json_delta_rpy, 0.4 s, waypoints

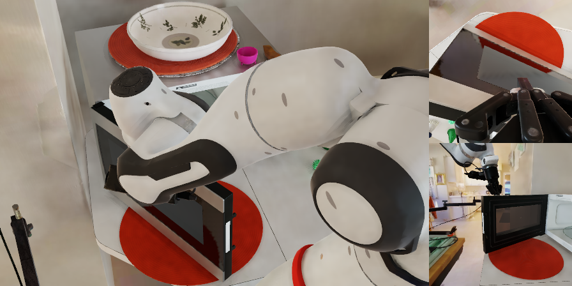R 354 187 273, 24 -15 -96, 49 87 -1, 2. Camera -415 246 1028, 76 -16 -63, -21 -98 -1

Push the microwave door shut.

{"arm": {"position": {"x": -0.4, "y": -1.9, "z": 2.1}, "rotation": {"roll": -0.2, "pitch": -0.6, "yaw": 0.0}}}
